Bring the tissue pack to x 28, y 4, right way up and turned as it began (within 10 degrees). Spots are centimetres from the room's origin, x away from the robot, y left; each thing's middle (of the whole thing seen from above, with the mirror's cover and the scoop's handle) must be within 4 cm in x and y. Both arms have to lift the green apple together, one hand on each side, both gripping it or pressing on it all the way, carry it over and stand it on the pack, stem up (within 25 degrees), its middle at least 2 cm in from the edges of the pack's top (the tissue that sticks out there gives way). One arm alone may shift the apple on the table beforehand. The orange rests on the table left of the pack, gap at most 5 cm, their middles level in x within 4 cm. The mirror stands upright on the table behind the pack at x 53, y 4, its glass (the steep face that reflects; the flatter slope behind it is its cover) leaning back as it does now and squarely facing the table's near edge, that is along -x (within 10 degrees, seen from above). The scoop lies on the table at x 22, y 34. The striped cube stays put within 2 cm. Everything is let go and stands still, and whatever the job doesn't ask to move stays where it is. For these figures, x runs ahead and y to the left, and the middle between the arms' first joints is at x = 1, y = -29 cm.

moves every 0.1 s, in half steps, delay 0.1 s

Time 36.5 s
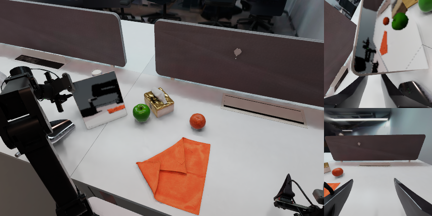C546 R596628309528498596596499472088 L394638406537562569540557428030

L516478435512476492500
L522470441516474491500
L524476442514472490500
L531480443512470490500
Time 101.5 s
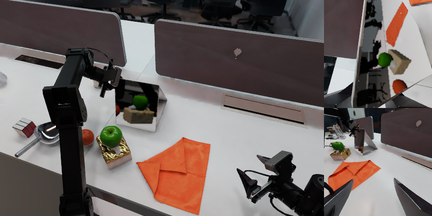C546 R562635325450527582585501552087 L448638422575562524478557421030

L441494476482472497500
L455482470482466497500
L461476468485462500500
L463482467484460501500
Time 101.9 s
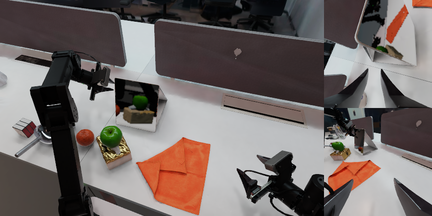C546 R562635325450527582585501552087 L439637416572563529494548413030

L462484470482460501500
L463486467482460501540
L462486464482460501540
L459484462482458501540
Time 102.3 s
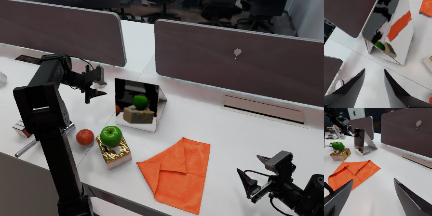C546 R562635325450527582585501552087 L433634408564567538516537409054

L459486460482458501524
L458486458482458501511
L457486456484458501500
L454486453484458501500
